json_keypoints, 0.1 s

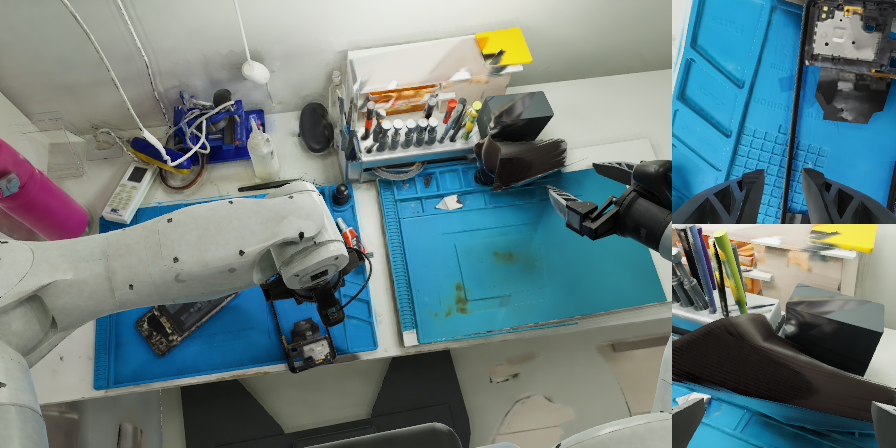R 355 -409 186, 77 29 -57, 34 -94 -2, 80. L 291 -17 67, -3 -3 -100, -23 97 -2, 19. Camera 99 -12 834, 36 -6 -93, -16 -99 0
{"right": {"points": [262.2, -443.8, 253.5, 337.6, -361.9, 186.6, 371.8, -455.4, 184.7]}, "left": {"points": [294.2, -13.0, 187.1, 286.3, 2.1, 66.8, 295.3, -35.8, 67.7]}}

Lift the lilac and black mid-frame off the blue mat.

{"left": {"points": [291.3, -11.9, 187.1, 286.6, 5.9, 67.1, 293.8, -31.4, 67.2]}}
